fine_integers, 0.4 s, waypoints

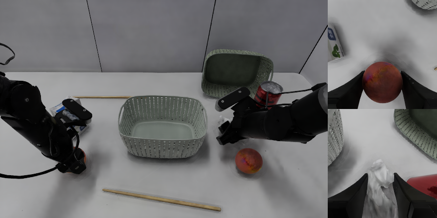R 380 -198 38, 67 14 -73, 47 -84 27, 41. L 272 197 28, 13 -12 -98, -68 -73 0, 59. Camera 6 -13 446, 73 -1 -68, 0 -100 2
37980,-19812,3796,27267,8612,11177,4121,27215,19720,2790,28580,-11228,2553,5882

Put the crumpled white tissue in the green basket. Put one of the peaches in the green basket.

37178,-19415,7196,27385,8621,11040,2239,26814,19919,6790,28589,-11245,2311,4906
